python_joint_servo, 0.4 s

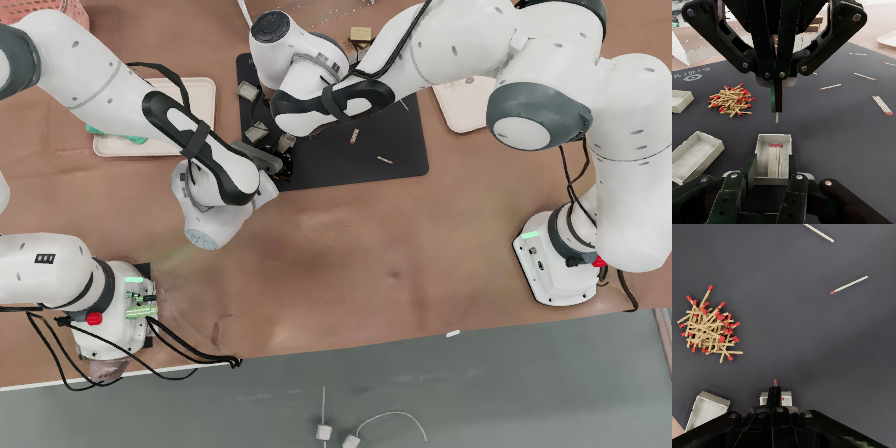R joints 57 40 2 -94 -1 134 92, 355 67 56, 1 0 -100, -53 -85 -1, 1. L joints -4 42 -52 -150 151 109 -147, 307 99 17, 74 -45 -50, -52 -85 0, 32. Camera -163 3 1040, 25 -2 -97, -11 -99 -1
right.servo_j([1.001, 0.693, 0.029, -1.639, -0.018, 2.332, 1.598])
right.gripper.move(0.001)
left.servo_j([-0.068, 0.735, -0.902, -2.621, 2.642, 1.897, -2.562])
left.gripper.move(0.032)

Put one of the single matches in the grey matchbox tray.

right.servo_j([1.024, 0.714, 0.034, -1.637, -0.021, 2.349, 1.628])
right.gripper.move(0.000)
left.gripper.move(0.031)
